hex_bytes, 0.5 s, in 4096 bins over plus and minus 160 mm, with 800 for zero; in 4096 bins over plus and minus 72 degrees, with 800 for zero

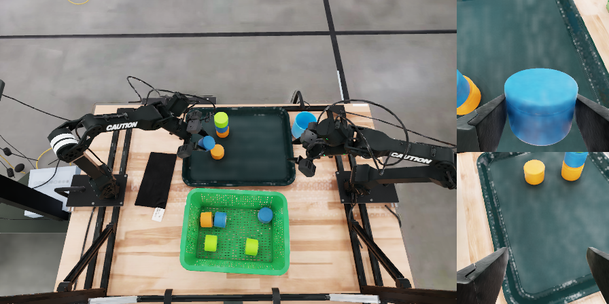R 208 845 389, -69 69 22, 31 1 95, 62. L -99 908 454, 71 69 -14, -18 -2 -98, 51. Camera 1036, -1 91 42, 100 1 0

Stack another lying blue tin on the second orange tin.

80080080080080080038180F77796E7F6A597F984F
